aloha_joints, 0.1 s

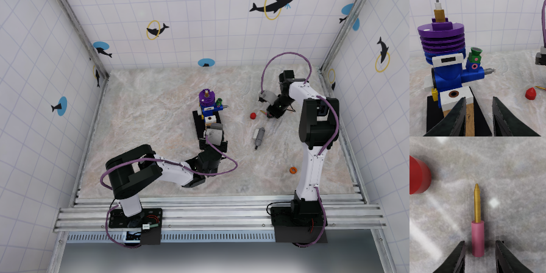R joints 2 128 96 -49 -13 -49, 460 -266 16, 16 22 -96, 77 -63 -2, 26. L joints -65 102 40 54 -55 -7, 302 -8 167, 98 -16 -8, -16 -99 0, 23. Camera -174 2 945, 49 4 -87, 0 -100 -4
[-1.138, 1.786, 0.703, 0.939, -0.962, -0.124, 0.24, 0.029, 2.235, 1.676, -0.855, -0.220, -0.857, 0.28]

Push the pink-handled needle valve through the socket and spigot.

[-1.138, 1.786, 0.703, 0.939, -0.962, -0.124, 0.24, 0.029, 2.241, 1.687, -0.871, -0.221, -0.867, 0.21]
